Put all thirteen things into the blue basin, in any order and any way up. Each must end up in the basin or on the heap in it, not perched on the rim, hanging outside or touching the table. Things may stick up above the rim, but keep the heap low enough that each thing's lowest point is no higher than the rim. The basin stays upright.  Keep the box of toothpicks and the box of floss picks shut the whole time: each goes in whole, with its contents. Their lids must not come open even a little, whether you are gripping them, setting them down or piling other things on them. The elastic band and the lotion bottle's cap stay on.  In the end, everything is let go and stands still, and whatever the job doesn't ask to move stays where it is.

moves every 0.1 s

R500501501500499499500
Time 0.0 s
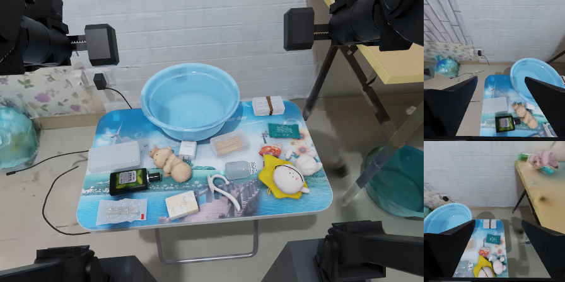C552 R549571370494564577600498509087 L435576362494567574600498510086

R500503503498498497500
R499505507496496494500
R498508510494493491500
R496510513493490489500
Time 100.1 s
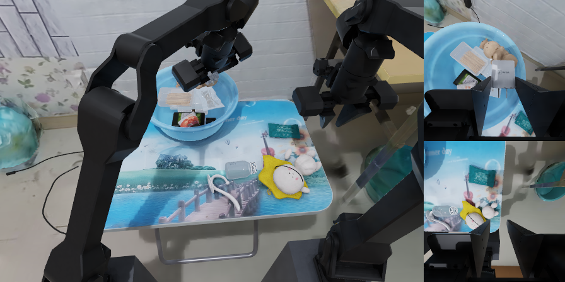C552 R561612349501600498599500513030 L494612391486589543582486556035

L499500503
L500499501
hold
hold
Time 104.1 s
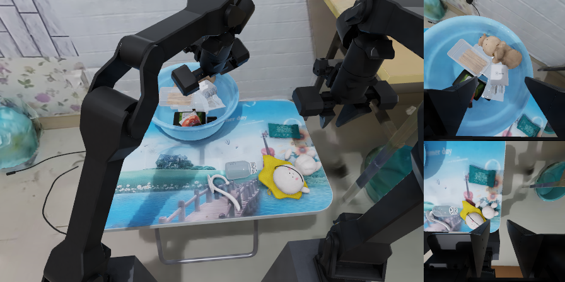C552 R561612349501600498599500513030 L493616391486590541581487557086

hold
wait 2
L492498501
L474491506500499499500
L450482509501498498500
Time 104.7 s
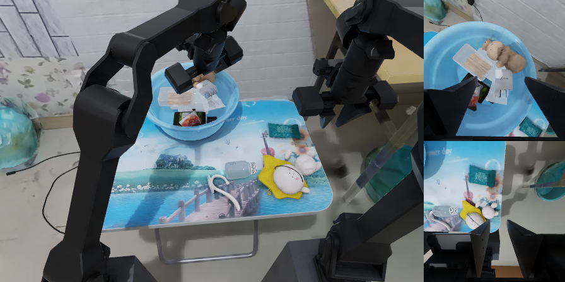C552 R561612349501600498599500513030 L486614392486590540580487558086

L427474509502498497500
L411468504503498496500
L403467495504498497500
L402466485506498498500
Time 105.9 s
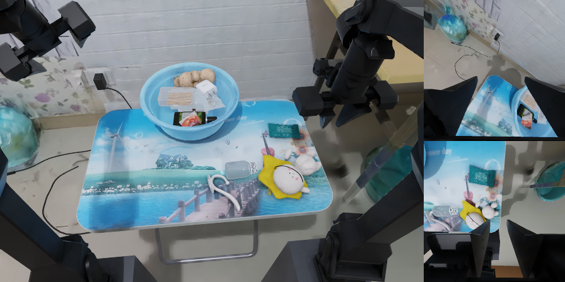C552 R561612349501600498599500513030 L415589378487583554577474558086

hold
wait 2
R497501500500499499500
R488504501500495499500
R474508502500490500500
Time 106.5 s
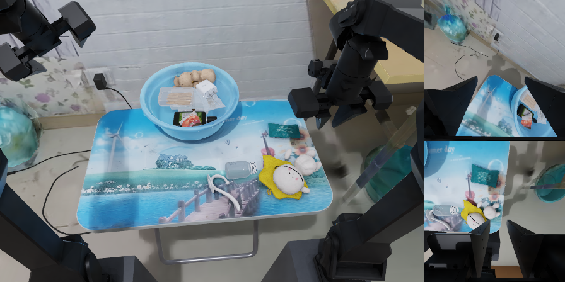C552 R558613349501600498598499518030 L415588378487583554577474558086

R461512502500484501500
R452516499500480500500
R444519493500477500500
R440520487500475500500
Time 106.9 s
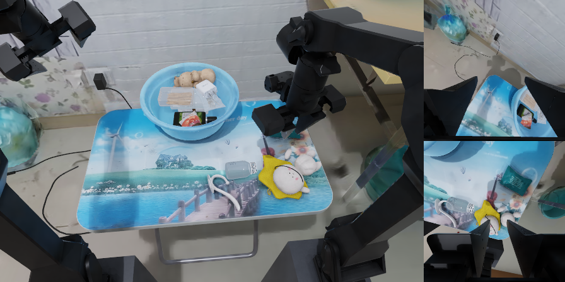C552 R538619347501600499589499545030 L415588378487583554577474558086

R439520481500473500500
R441521474500473500500
R445521469500473500500
R452520466500475500500
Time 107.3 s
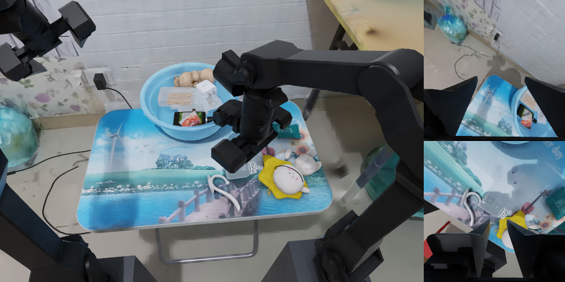C552 R516628335502600499567499574030 L415588378487583554577474558086

R460517466500478500500
R469514469500482500500
R478511476500486500500
R488507485500492500500
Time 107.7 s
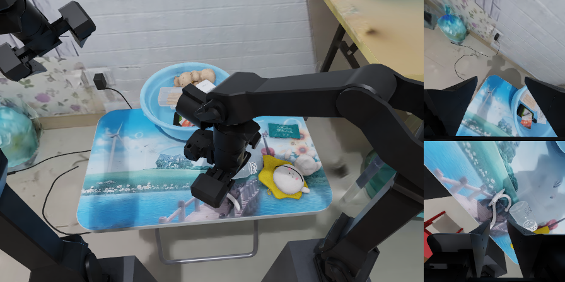C552 R505633324502600500548499588030 L415588378487583554577474558086

R495503494500497500500
R499501498
hold
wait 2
R499512501
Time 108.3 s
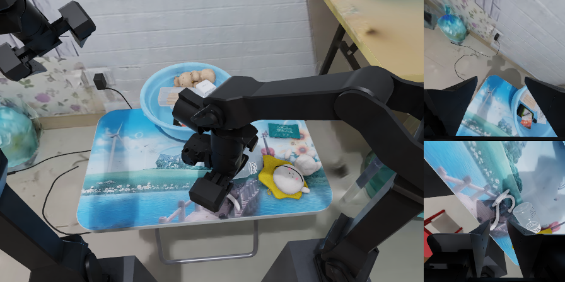C552 R504634323501600500547499588030 L415588378487583554577474558086

R499534501
R501540500
R502523499
R500505500
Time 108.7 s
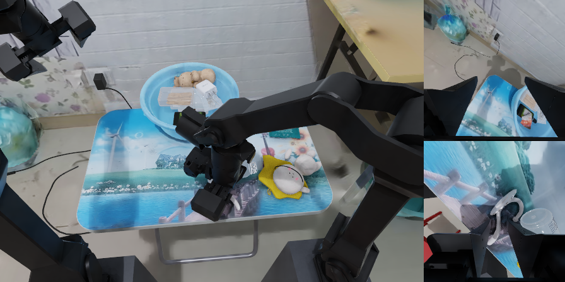C552 R504644323501600500547499588030 L415588378487583554577474558086

hold
hold
hold
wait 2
R499499500500500500470
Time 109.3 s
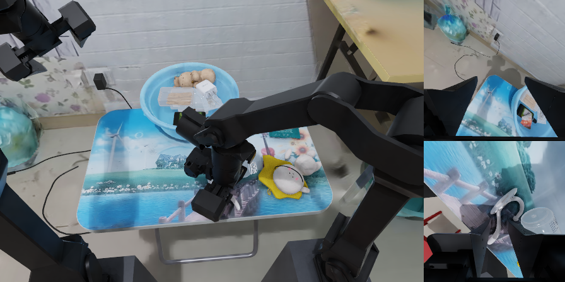C552 R504644323502600500547499588023 L415588378487583554577474558086

R499498500500500500470
R500499500500500500485
R500499500500500500495
R500500500500500500495
R499500501500500500495
R500478500
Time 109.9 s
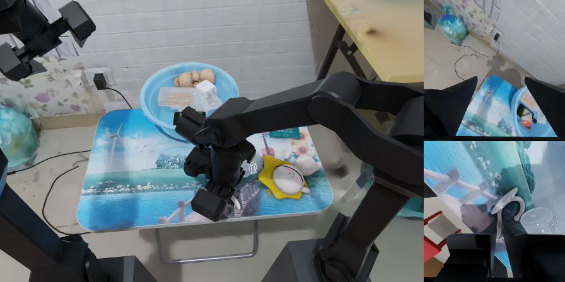C552 R504643324502600500547499588006 L415588378487583554577474558086

R500456499
R497450508501495500495
R493456518502489500495
R487462530503487500495
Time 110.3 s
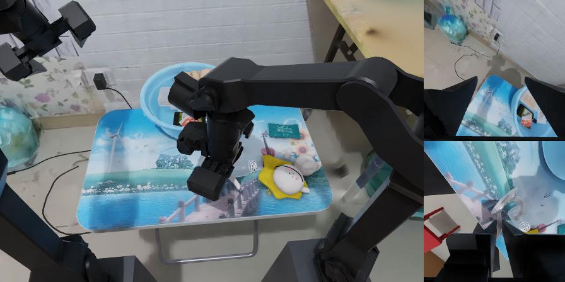C552 R502625328501600501538498592006 L415588378487583554577474558086

R484467535503489500495
R490482523502494500495
R497494508
hold
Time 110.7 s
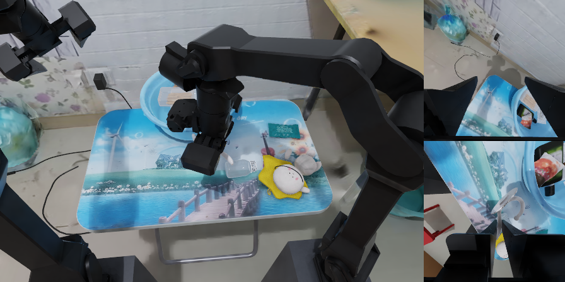C552 R498619335501600504531496595006 L415588378487583554577474558086

hold
hold
R499500501
R496499505500496500495
R493497511501491501495
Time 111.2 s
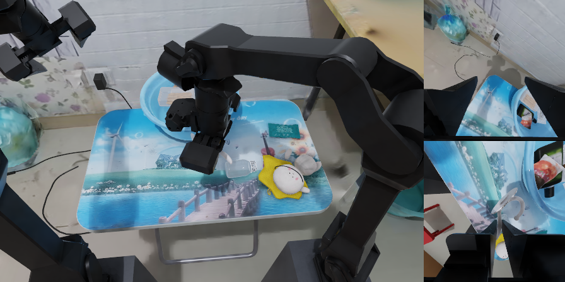C552 R497619336501600504530496595006 L415588378487583554577474558086

R490495516502487501495
R486494521503484501495
R484494525503481501495
R484494529504479501495
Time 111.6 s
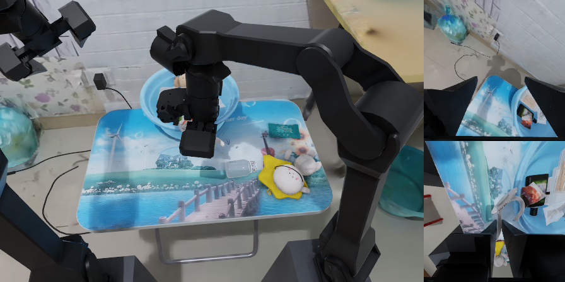C552 R491616345498600507505493600006 L415588378487583554577474558086

R484494531504477501495
R483494533505476501495
R483494534506475500495
R484495534506475500495
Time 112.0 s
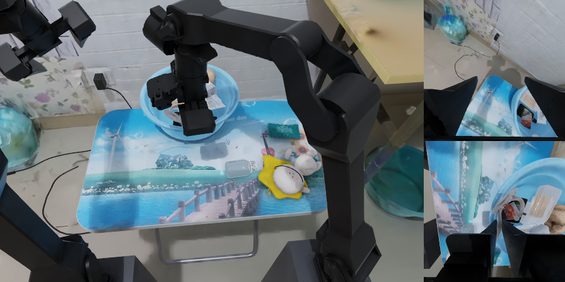C552 R484615358493599512472487595006 L415588378487583554577474558086

R486497533506475500495
R488498531506476499495
R490499529506478499495
R492499526506480499495
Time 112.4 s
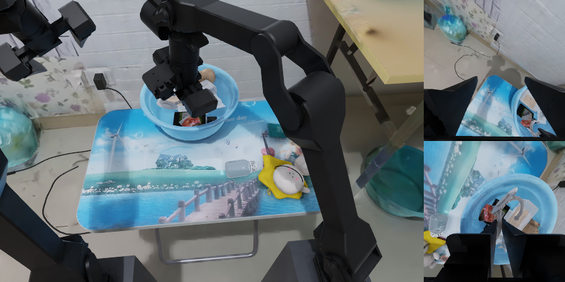C552 R479614369489598516446481582006 L415588378487583554577474558086

R493499522506482499495
R495500518505485499495
R497501513503489499495
R498500508502494499495
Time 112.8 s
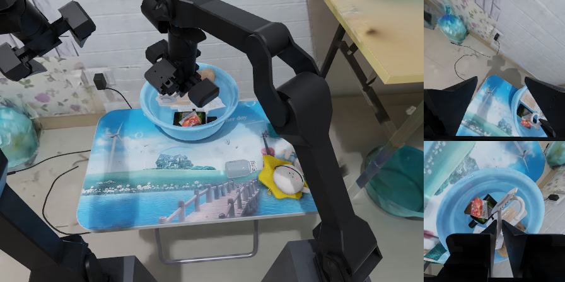C552 R477615376486597519429477567006 L415588378487583554577474558086

R499500503
hold
hold
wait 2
R500514501497500498495
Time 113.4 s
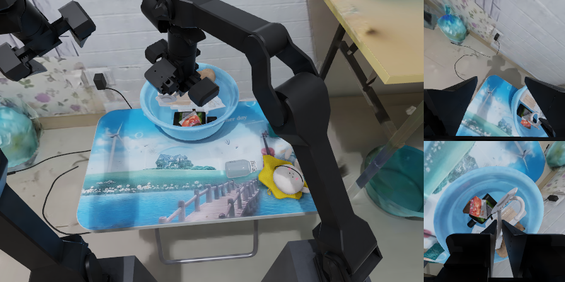C552 R477615377486597519429477566006 L415588378487583554577474558086

R499540500493500495495
R500548500492500494495
R501529500495500496495
R501507500
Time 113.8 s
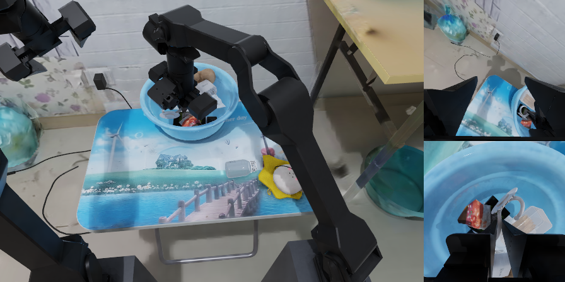C552 R477629377493599511428487568006 L415588378487583554577474558086

R500498501
R500499501
hold
hold
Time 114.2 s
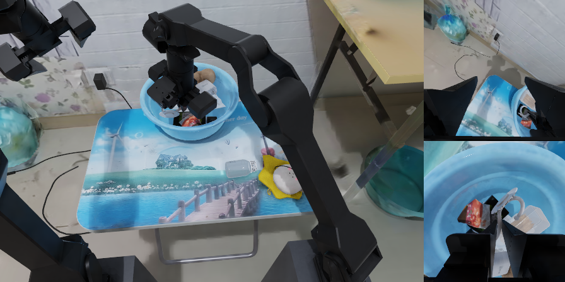C552 R477628377493599511428487568006 L415588378487583554577474558086

hold
R500502499
R500504500
R500503500
R501503500
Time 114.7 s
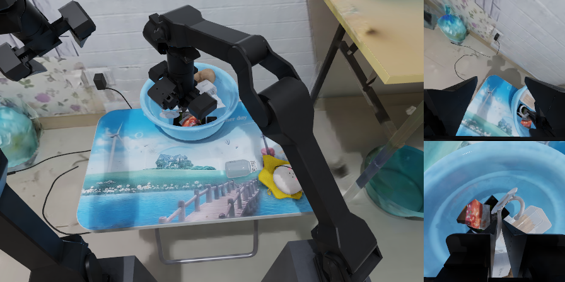C552 R477629377493599511428487568006 L415588378487583554577474558086

R500505499
R500504500
R500503500
R501504500
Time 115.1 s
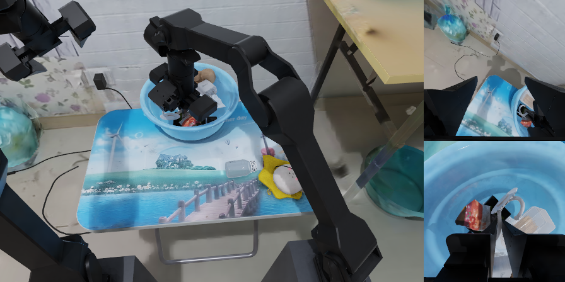C552 R477631377493599511428487568006 L415588378487583554577474558086

R500504500
R500503500
R500504500
R500504500
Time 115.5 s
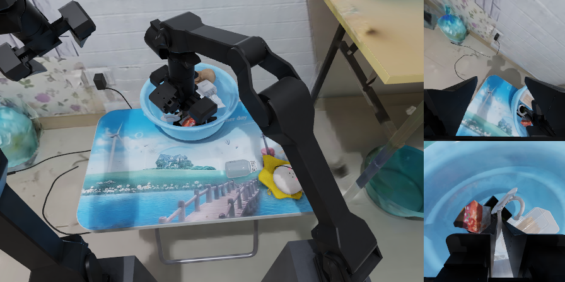C552 R477632377493599511428487568006 L415588378487583554577474558086

R500504500
R500504500
R500504500
R500503500
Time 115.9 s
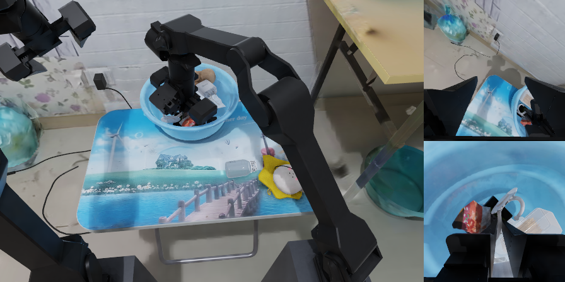C552 R477633377493599511428487568006 L415588378487583554577474558086

R500502500
hold
hold
hold
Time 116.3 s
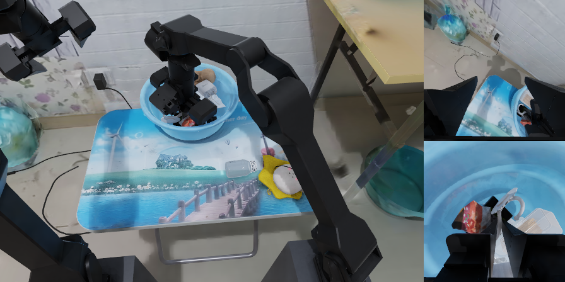C552 R477634377493599511428487568006 L415588378487583554577474558086

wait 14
R500500499500500500514
R500499500500500500514
R501500500500500500513
hold
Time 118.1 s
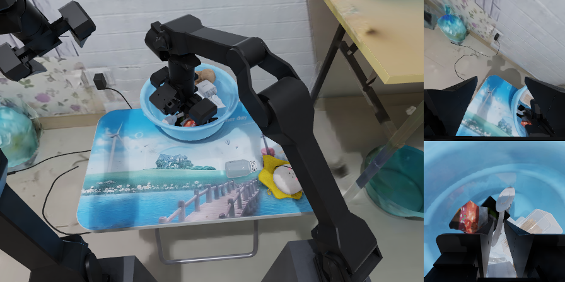C552 R477633377493599511428487568019 L415588378487583554577474558086

R500487499501500501500
R499473499503500502500
R500464500504500503500
R500463501504500503500
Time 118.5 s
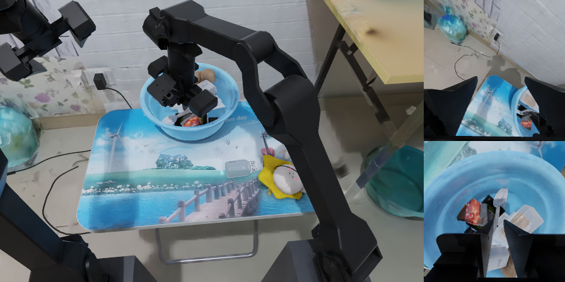C552 R477624377490598514428483567018 L415588378487583554577474558086

R510462499503505503500
R520458498502511504500
R533462496500513502540
R540467495498512500540
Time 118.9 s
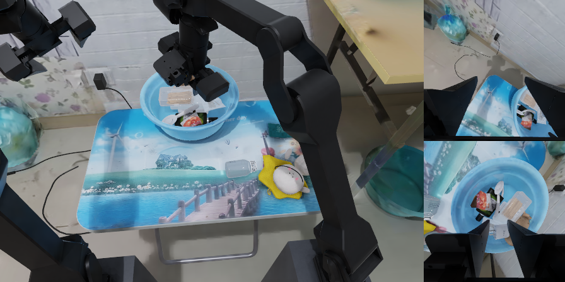C552 R486609376489598517438480576043 L415588378487583554577474558086

R526481496498507499540
R508493499499502500518
hold
hold
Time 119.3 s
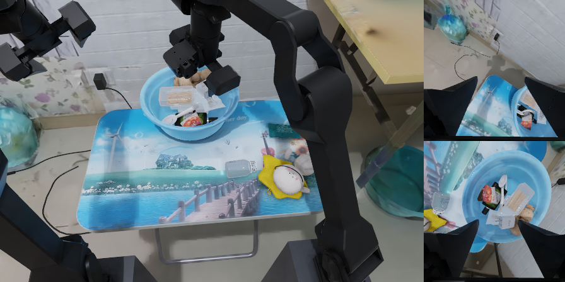C552 R490606376491598516441482579073 L415588378487583554577474558086

hold
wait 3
L499498500
hold
hold
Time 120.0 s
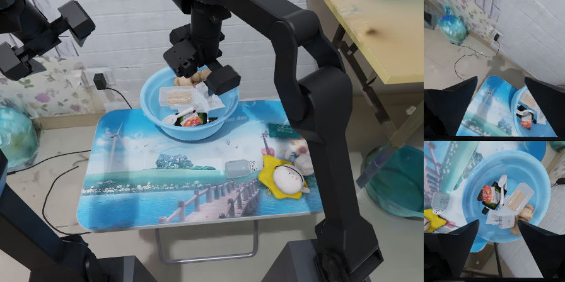C552 R490606376491598516441482579072 L415588378487583554577474558086

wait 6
R504502501500501500500
R517507504499505499500
R534514508497511499500
R550521510495517498500
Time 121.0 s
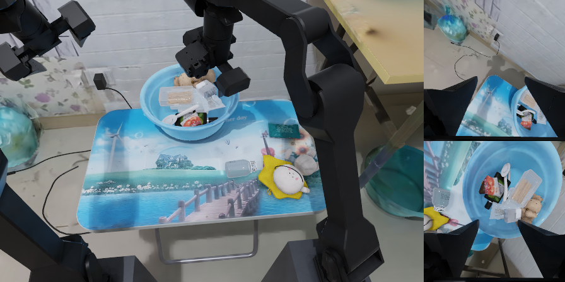C552 R499609378493599514449484585072 L415588378487583554577474558086

R561526507495521498500
R567530501494523498500
R570532494494525499500
R568531487494524499500
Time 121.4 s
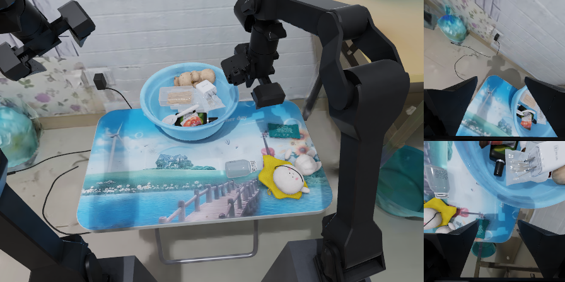C552 R526621378499600507479493597072 L415588378487583554577474558086

R561529482494522499500
R551525480494519499500
R537519482496515500500
R522512487498509500500
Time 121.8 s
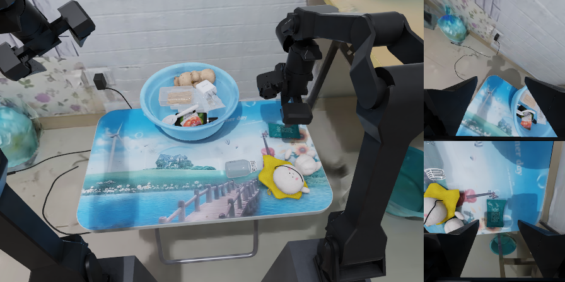C552 R544630372502600501503499600072 L415588378487583554577474558086

R509505494499504500500
R502501499
hold
hold
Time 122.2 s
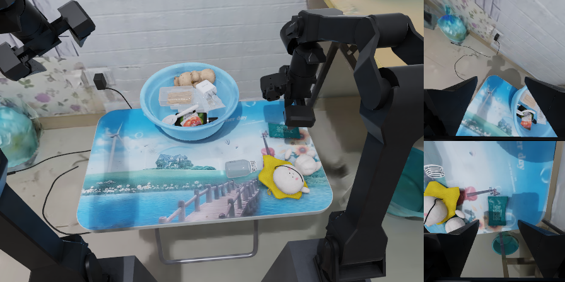C552 R546630371502600500505499600072 L415588378487583554577474558086

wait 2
R499509500
R499529502
R500545501
R500539499
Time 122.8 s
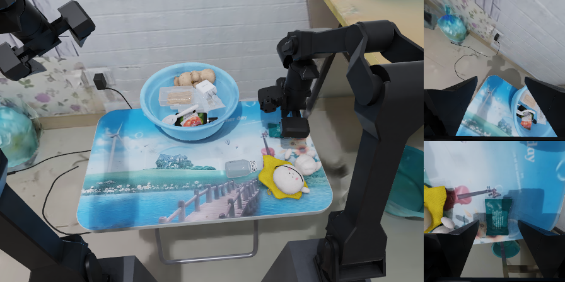C552 R545642371502600501505499600072 L415588378487583554577474558086

R501519498
R500504500
hold
hold
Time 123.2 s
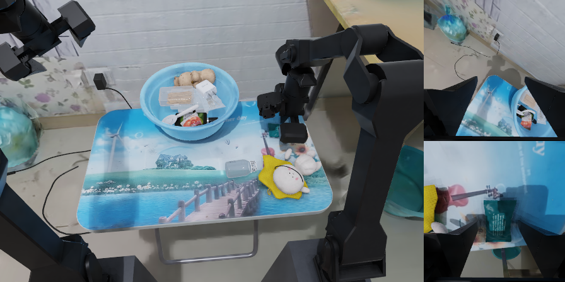C552 R545644371502600500505500600072 L415588378487583554577474558086

hold
R500499500500500500461
R501499500500500500461
R500500500500500500475
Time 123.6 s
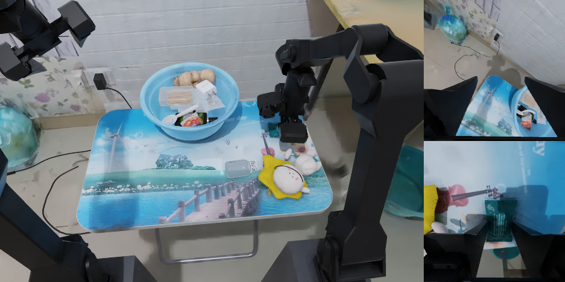C552 R545644371502600500505500600038 L415588378487583554577474558086

R500500500500500500495
hold
R500500500500500500495
R500478499500500500495
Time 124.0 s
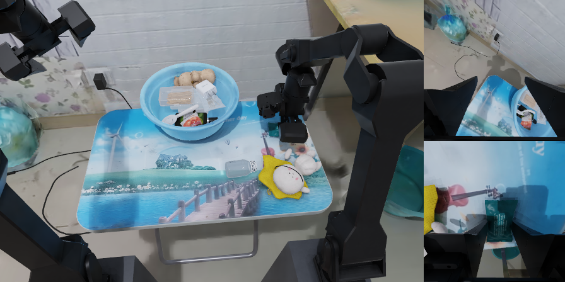C552 R545643371502600500505499600038 L415588378487583554577474558086

R501457499500500500505
R492451500502503502500
R485458500503505503500
R476465502504506504500
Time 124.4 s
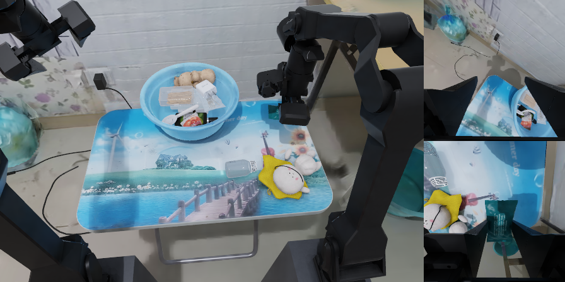C552 R542626371499600503509497600038 L415588378487583554577474558086

R471468502503505504500
R467472502502504504500
R466473502502504503500
R480485501502503502500
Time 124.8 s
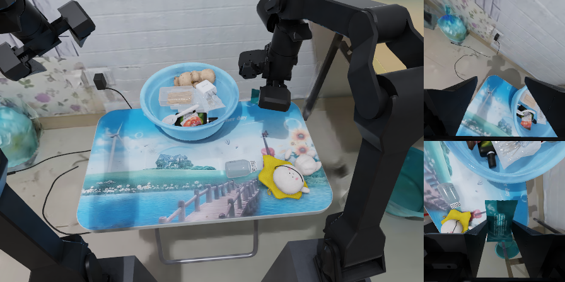C552 R529615372495600507515494599038 L415588378487583554577474558086

R493495501
R502501500
hold
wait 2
R495500502
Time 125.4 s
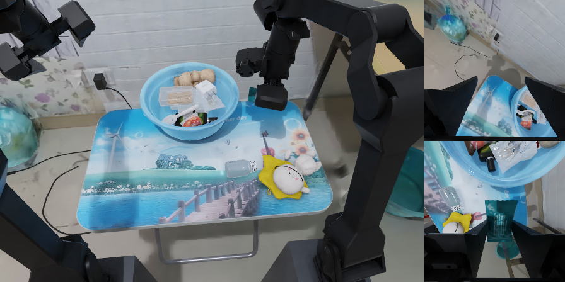C552 R528615372495600507516494598038 L415588378487583554577474558086

R480498508501502500500
R459497515503504501500
R440496518504505503500
R426497515504506504500
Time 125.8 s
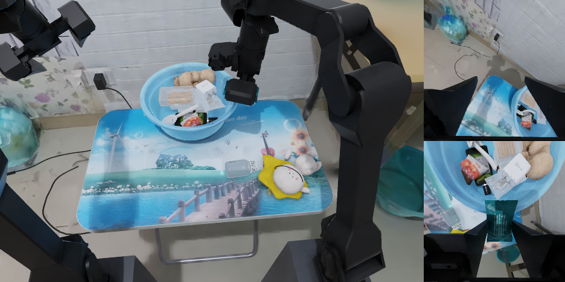C552 R510614377493599512521490597038 L415588378487583554577474558086

R418498508504507505500
R418499501503507506500
R425500495503506506500
R441501492502505505500
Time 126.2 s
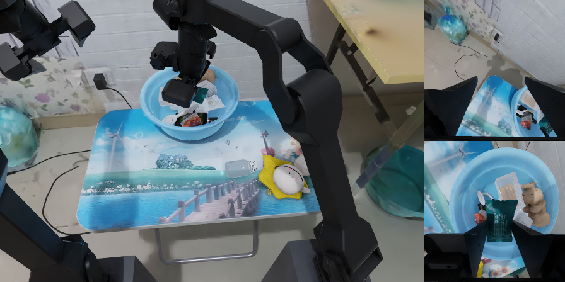C552 R479614376487598517530488594038 L415588378487583554577474558086

R463502493501503503500
R486501498
R498500501
hold
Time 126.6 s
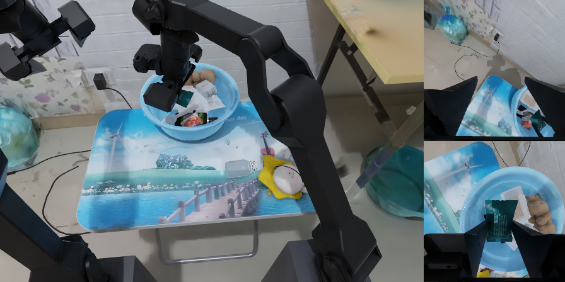C552 R473614375486597518532488594038 L415588378487583554577474558086

hold
hold
hold
R500511500498500499500
R500532500494500495500
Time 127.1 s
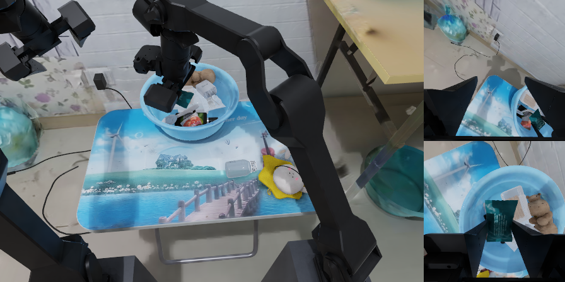C552 R473617375488598516532489594038 L415588378487583554577474558086

R500537500493500494500
R500521500496500497500
R500504500
hold
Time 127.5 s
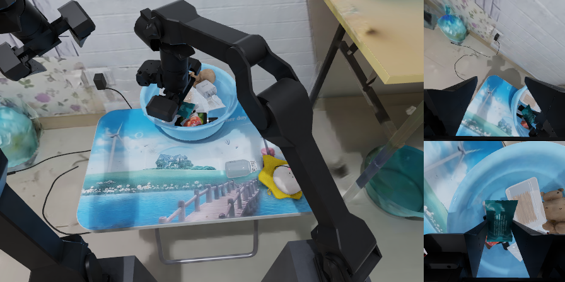C552 R473625375492599511532492594038 L415588378487583554577474558086

hold
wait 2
R499501500
R499504500
R500504500
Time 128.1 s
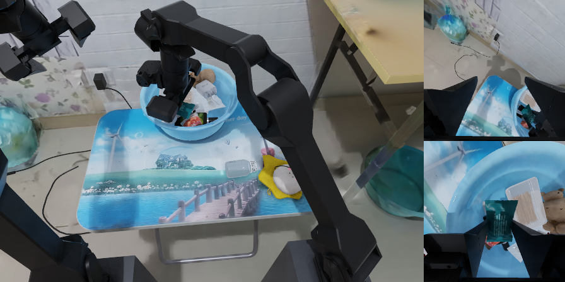C552 R473626375492599511532492594038 L415588378487583554577474558086

R500505500
R500505500
R500504500
R499504499
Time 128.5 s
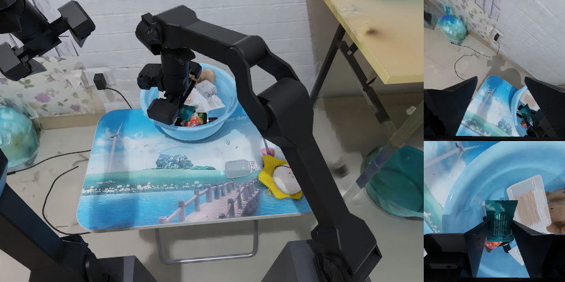C552 R473628375492599511532492594038 L415588378487583554577474558086

R500505500
R500504501
R500505500
R500505500
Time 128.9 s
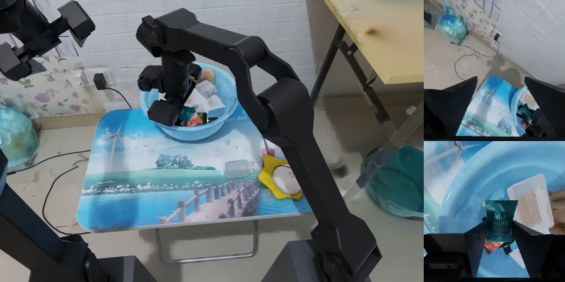C552 R473629375491599511532492594038 L415588378487583554577474558086

R500505500
R500500500
hold
hold
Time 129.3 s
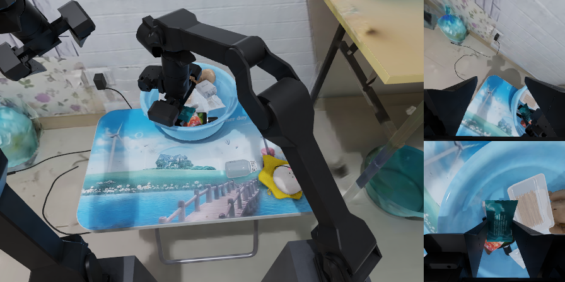C552 R473629375491599511532492594038 L415588378487583554577474558086

hold
R499500501501500500522
R500500500500500500522
R500500500500500500513
